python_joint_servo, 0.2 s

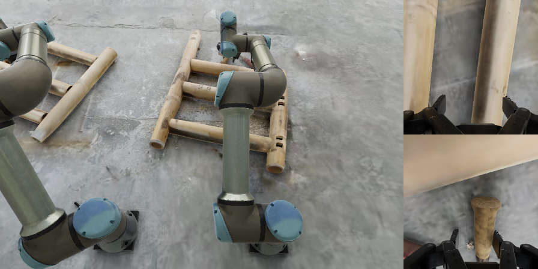R joints 90 -25 41 -122 -98 26, 931 -184 18, 27 -13 -95, 45 89 0, 54. L joints 117 -45 59 -104 -90 132, 634 746 116, 0 0 -100, 97 -24 0, 87. Camera -155 -17 952, 52 -1 -85, 1 -100 2
right.servo_j([1.567, -0.435, 0.713, -2.136, -1.716, 0.452])
right.gripper.move(0.054)
left.servo_j([2.045, -0.787, 1.028, -1.814, -1.571, 2.299])
left.gripper.move(0.087)

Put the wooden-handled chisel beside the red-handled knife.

right.gripper.move(0.058)
left.gripper.move(0.088)
